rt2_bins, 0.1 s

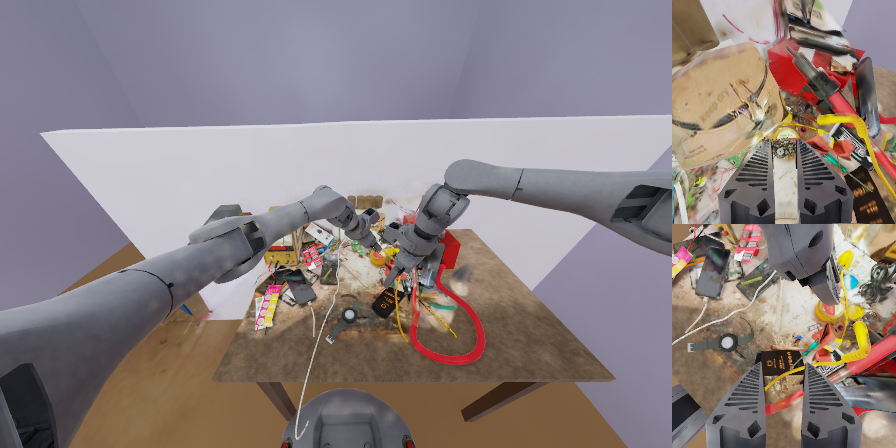R 481 -171 120, 15 14 -98, 67 -75 -1, 72. L 669 -144 101, 38 -48 -79, -79 -61 -1, 42. Base. Camera 54 26 663, 82 0 -58, -1 -100 -2

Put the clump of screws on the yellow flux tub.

0 128 128 128 128 128 128 97 130 128 128 128 126 132 172 128 128 128
